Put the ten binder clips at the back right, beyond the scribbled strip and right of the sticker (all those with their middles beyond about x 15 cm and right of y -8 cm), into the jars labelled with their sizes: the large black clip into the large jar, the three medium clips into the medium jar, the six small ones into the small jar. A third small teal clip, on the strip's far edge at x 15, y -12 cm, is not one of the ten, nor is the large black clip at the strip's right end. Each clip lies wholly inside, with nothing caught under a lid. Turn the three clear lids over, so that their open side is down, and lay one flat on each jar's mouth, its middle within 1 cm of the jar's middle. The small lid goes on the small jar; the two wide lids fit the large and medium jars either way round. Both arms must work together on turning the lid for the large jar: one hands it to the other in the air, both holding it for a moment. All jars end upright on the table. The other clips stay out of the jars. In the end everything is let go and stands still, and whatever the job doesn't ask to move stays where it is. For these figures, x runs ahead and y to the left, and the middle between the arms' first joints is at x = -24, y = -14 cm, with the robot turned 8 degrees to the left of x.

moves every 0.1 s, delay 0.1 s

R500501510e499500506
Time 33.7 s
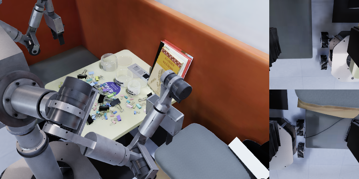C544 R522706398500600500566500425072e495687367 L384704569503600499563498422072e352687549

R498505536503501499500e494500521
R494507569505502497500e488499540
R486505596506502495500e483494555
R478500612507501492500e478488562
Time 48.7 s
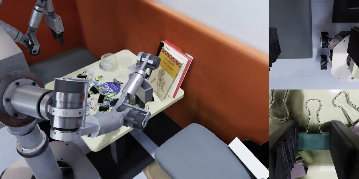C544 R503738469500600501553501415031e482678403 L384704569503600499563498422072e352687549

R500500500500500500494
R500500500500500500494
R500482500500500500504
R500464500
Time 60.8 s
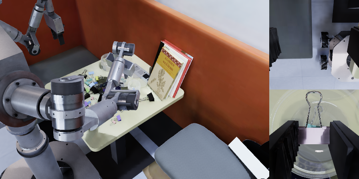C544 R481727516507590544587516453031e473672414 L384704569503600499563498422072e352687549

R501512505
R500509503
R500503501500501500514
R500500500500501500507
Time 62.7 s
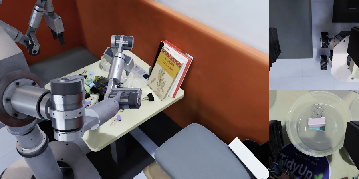C544 R480716513507590543587516453064e476671414 L384704569503600499563498422072e352687549

R553506478493522505500e508492502
R564510466490530508500e512489503
R562512457488533511500e514487504
R552513452487532511500e514486503
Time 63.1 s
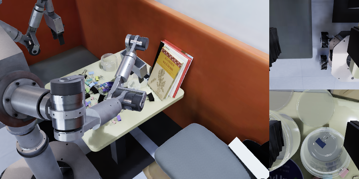C544 R503720501511595527562515423064e479668415 L384704569503600499563498422072e352687549

R539512454488528510500e514487502
R524509463490521508500e511489501
R512504478494513506500e507493501
R504501493498504502500e503497501
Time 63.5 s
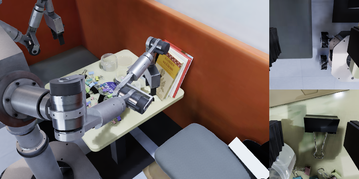C544 R518725485505599509528507404064e484664415 L384704569503600499563498422072e352687549

hold
hold
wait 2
R500506500
R500512500
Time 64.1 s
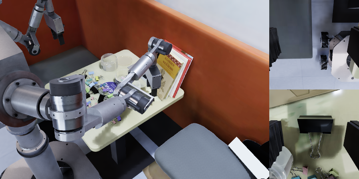C544 R519725483503600507524506403064e485663415 L384704569503600499563498422072e352687549

R499513500
R498514500
R499511500
R500510500
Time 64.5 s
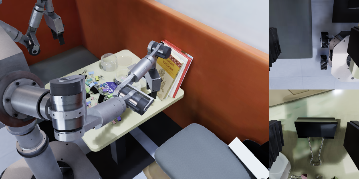C544 R518730483504600507525506403064e485664415 L384704569503600499563498422072e352687549

R500513500
R499514499
R499510499
R500505500
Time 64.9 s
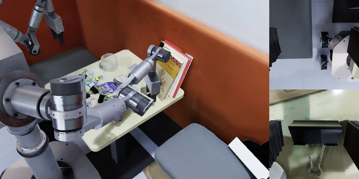C544 R518735483504600506525505403064e485664414 L384704569503600499563498422072e352687549

R500503500
R500502500500499500478
R500501500500499500478
R500500500500500500493
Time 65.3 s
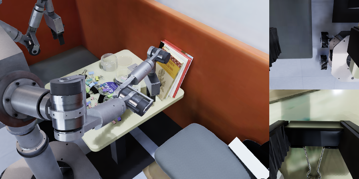C544 R518737483504600506525505403050e485665414 L384704569503600499563498422072e352687549

R500500500500500500493
R500500500500500500493
R500479500
R500459500
R501453502
R501453501
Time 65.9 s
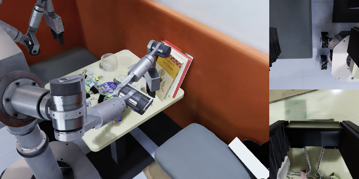C544 R517726482503600506525505403050e485663415 L384704569503600499563498422072e352687549

R501473502
R501493502
hold
hold
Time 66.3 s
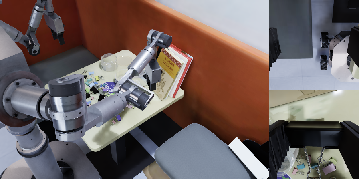C544 R517716484503600507525506403050e485660417 L384704569503600499563498422072e352687549

hold
R499500501501501500490e500501499
R496500504502503500490e498503499
R492500508502507499490e496504500
R486498512504510499490e494506500
R481498515505511499490e492509498
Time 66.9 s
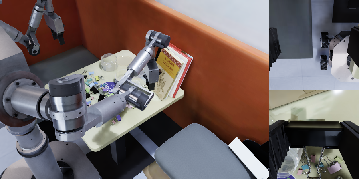C544 R516717484504600508519507402050e485661417 L384704569503600499563498422072e352687549

R476498518506512499490e491509498
R471497518507512500490e489510498
R467497518508513501490e489511497
R463498518508513502490e489510497
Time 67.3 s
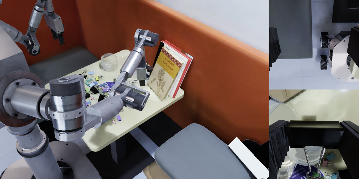C544 R505715493508598517498517402050e480665416 L384704569503600499563498422072e352687549

R460498516507511504490e489509498
R460498513506511504490e490509498
R461499511506510504490e491508497
R463499509505507504490e492508497
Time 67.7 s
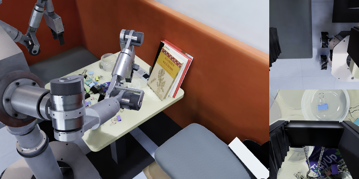C544 R488714499507596526478527406050e476669415 L384704569503600499563498422072e352687549

R468499506504506504490e493506497
R476500503503505503490e495505497
R485500501502502502490e497503498
R495500501e499501499
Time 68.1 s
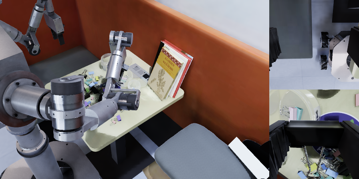C544 R477714502505595531469531410050e473672414 L384704569503600499563498422072e352687549

hold
hold
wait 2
L506500500501501499500e502499500
L523499499503502497500e506498499
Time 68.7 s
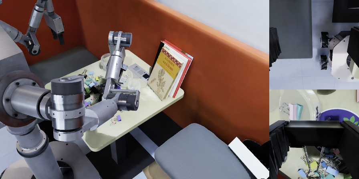C544 R476714502504595531469531410050e473672414 L385704569504600500563498422072e352687548

L544499497505504494500e512496498
L563497493507506491500e517494497
L575494488508508489500e520492496
L581492482509509487500e522491495
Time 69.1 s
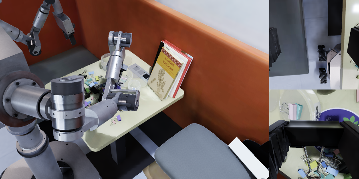C544 R476714502504595531469531410050e473672414 L407702567516598508556498417072e358685548

L583490476509510486500e522490494
L580488470508510486500e522490494
L571487468508510487500e521490493
L558489469507509489500e517491494
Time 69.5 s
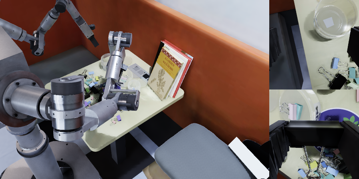C544 R476714502504595531469531410050e473672414 L439698558535592515545498411072e366682545

L542492474505507492500e513493495
L525494484503504496500e509495497
L508498495e504498499
hold
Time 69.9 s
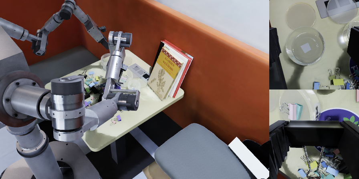C544 R476714502504595531469531410050e473672414 L458695547548586518535500406072e372679543

hold
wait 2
L502502494503505499500e497502500
L507507475509515497500e491507498
L510514451516527496500e486511495
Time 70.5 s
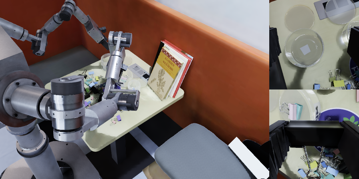C544 R476714502504595531469531410050e473672414 L460695545551584519530503405072e371679543

L507521429518535495500e482513493
L499524417516537495500e481514493
L490524421513533497500e483512493
L490516449507521498500e489507495
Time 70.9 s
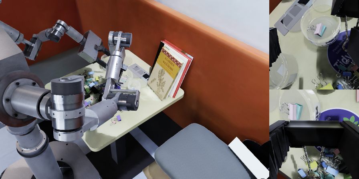C544 R476714502504595531469531410050e473672414 L462703514564576508480527406072e364684541

L494508480502508499500e495503498
L498502497
hold
hold
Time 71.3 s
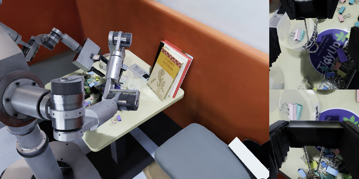C544 R476714502504595531469531410050e473672414 L460706504566575503468531410072e361686539

hold
L508510501e501500500
L523528505e501500499
L524531507e502500499
L510515504e501500499
L501504502
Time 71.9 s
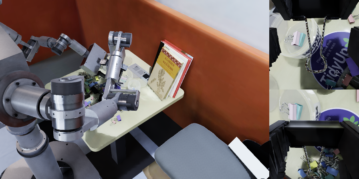C544 R476714502504595531469531410050e473672414 L467715506567575503469531410072e361686539

hold
hold
hold
L500500500500500500460
L500500500500500500460
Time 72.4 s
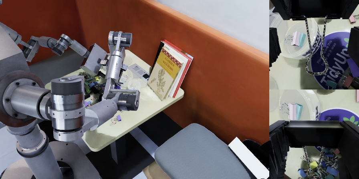C544 R476714502504595531469531410050e473672414 L467715506567575503469531410060e361686539

L500500500500500500464
L500500500500500500474
L500500500500500500492
L500500500500500500493
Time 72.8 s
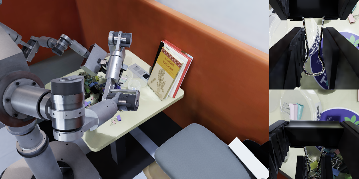C544 R476714502504595532468532411050e473672414 L467715506567575503469531410018e362686539

L500500500500500500493
L500500500500500500493
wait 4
R499500500500500500514
R500500500500500500513
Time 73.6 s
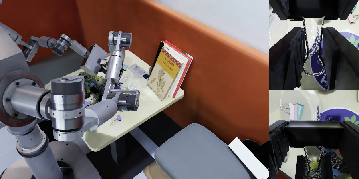C544 R476714502504595532468532411054e473672414 L467715506567575503469531410018e362686539

hold
hold
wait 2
R505489494
R510479489
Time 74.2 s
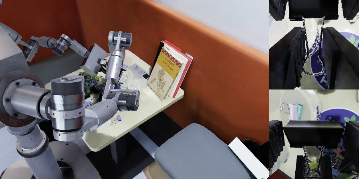C544 R475713502504595531469531410062e474672414 L467715506567575503469531410018e362686539

R513477488
R513477488
R512479482500500500467
R511481476500500500467
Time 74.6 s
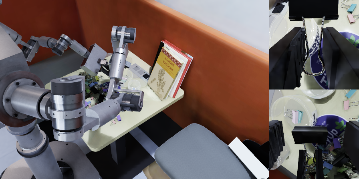C544 R480704495504595531469531410051e478671413 L467715506567575503469531410018e362686539

R506490487501500500491
R502498498
hold
hold
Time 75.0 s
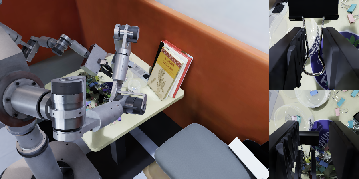C544 R483700491504595532468531410031e480672411 L467715506567575503469531410018e362685540

hold
L500502511500497503490e504497502
L500506539500491509490e511491508
L497508567499483515490e518483515
L490503582496477519490e523476520
L482494578492476521504e525472521
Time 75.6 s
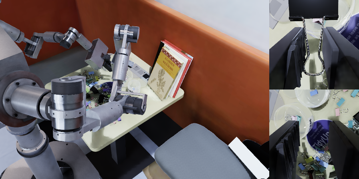C544 R483700491504595532469531410030e480672411 L465719527550585512481525405018e367681544

L475486565488478521500e524470520
L475478543485482518490e522470518
L480477524486487513490e517475513
L488484512492493508504e510484508
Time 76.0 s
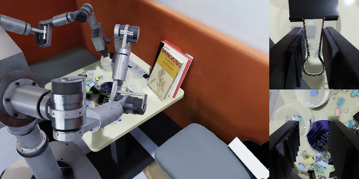C544 R483700491504595532469531410030e480672411 L454714551519598506506505400018e376670552

L497492504497498502500e504493503
L501498500499500500490
hold
L500500500500500500504
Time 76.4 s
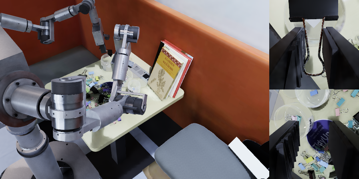C544 R483700491504595532469531410030e480672411 L452711553514599502510500400018e378666553

hold
L500500500500500500490
L501505499
L503510499500500500504
